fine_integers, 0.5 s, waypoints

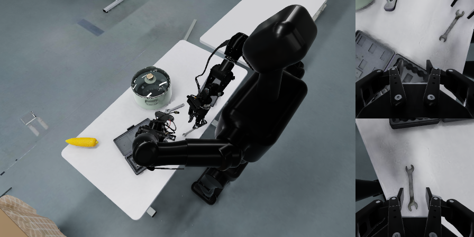R 274 26 63, 12 38 -92, 95 -32 0, 43. L 331 187 86, 15 -35 -93, -94 -34 -2, 49. Camera -53 507 1113, 34 -37 -86, -75 -66 -1
27374,2607,6275,-23211,-16658,-4826,4264,33113,18663,8634,23747,-16645,4793,4890

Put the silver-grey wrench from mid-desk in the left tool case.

29613,-7517,7972,-26201,-12669,-5624,4358,31425,12379,7074,22881,-17868,4356,4964
